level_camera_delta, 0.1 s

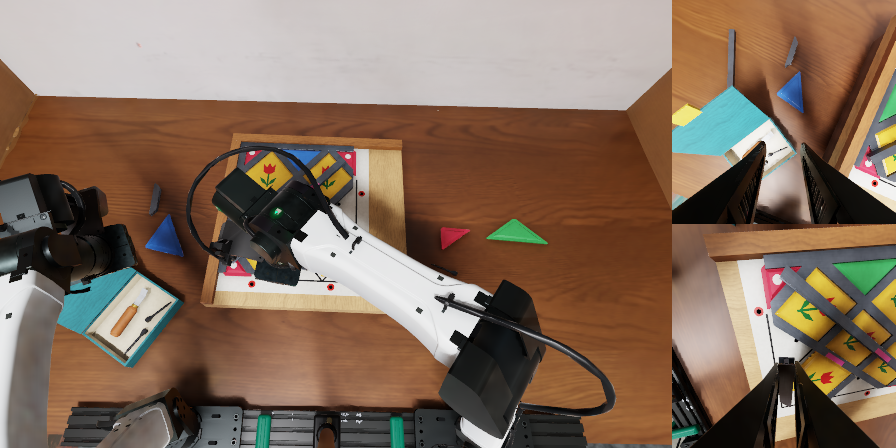R -86 599 218, -17 97 17, 15 -14 98, 14. L -352 575 223, -15 90 40, 93 0 36, 34. Camera 751, 1 90 43, 100 -2 0

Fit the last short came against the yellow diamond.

R503500511486537498493 L500500500500500500501
